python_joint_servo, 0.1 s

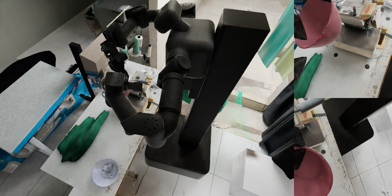R joints -82 -16 85 -100 -14 22 86, 303 94 382, -39 15 -91, 48 88 -6, 2. L joints 57 85 52 -137 -21 -30 -58, 309 218 385, 22 -32 -92, -19 91 -37, 32. Camera -22 780 1197, 16 -58 -80, -96 -26 0
right.servo_j([-1.430, -0.278, 1.484, -1.745, -0.238, 0.389, 1.502])
right.gripper.move(0.002)
left.servo_j([0.987, 1.484, 0.915, -2.393, -0.361, -0.531, -1.021])
left.gripper.move(0.032)

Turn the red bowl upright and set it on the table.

right.gripper.move(0.000)
left.servo_j([1.011, 1.589, 0.878, -2.352, -0.340, -0.477, -0.995])
left.gripper.move(0.028)
